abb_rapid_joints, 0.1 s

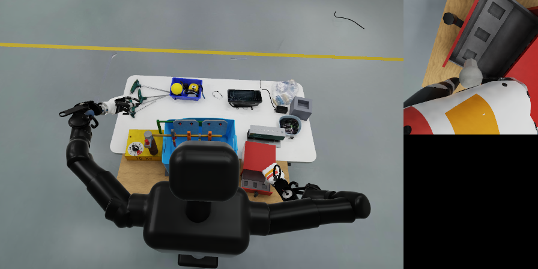R joints 46 -75 -17 121 -129 -10 -38, 266 -341 114, -1 0 -100, 91 41 -1, 29, tips -40 126 185, -43 176 203, -47 126 145, -65 132 133, -87 137 128. L joints -75 48 5 -35 -10 -46 17, 532 320 336, 26 -97 0, 82 22 -53, 30, tips 36 105 197, 39 170 208, 41 119 149, 61 124 139, 84 127 136. Camera -169 -10 1284, 50 2 -87, 6 -100 2
T_ROB_R: MoveAbsJ [45.6,-74.6,-17.5,121.4,-129.3,-9.6,-37.6], vmax, fine, tool0;
T_ROB_R: g_MoveTo 29.1;
T_ROB_R: Set_thumb [-40.5,125.9,185.2];
T_ROB_R: Set_index [-43.4,176.4,202.6];
T_ROB_R: Set_middle [-46.5,125.7,145.0];
T_ROB_R: Set_ring [-65.0,131.7,132.8];
T_ROB_R: Set_little [-87.3,136.8,128.3];
T_ROB_L: MoveAbsJ [-74.5,48.1,5.4,-35.4,-10.4,-46.0,16.8], vmax, fine, tool0;
T_ROB_L: g_MoveTo 30.1;
T_ROB_L: Set_thumb [36.2,105.0,196.5];
T_ROB_L: Set_index [38.7,170.5,208.4];
T_ROB_L: Set_middle [41.2,119.2,149.2];
T_ROB_L: Set_ring [61.4,124.0,139.4];
T_ROB_L: Set_little [84.2,126.9,136.4];

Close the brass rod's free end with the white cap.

T_ROB_R: MoveAbsJ [51.7,-76.8,-12.4,122.9,-115.3,-6.2,-28.5], vmax, fine, tool0;
T_ROB_R: g_MoveTo 0.0;
T_ROB_R: Set_thumb [-40.5,125.8,185.2];
T_ROB_R: Set_little [-87.4,136.8,128.4];
T_ROB_L: g_MoveTo 35.6;
T_ROB_L: Set_thumb [36.3,105.8,196.5];
T_ROB_L: Set_index [38.7,170.4,208.4];
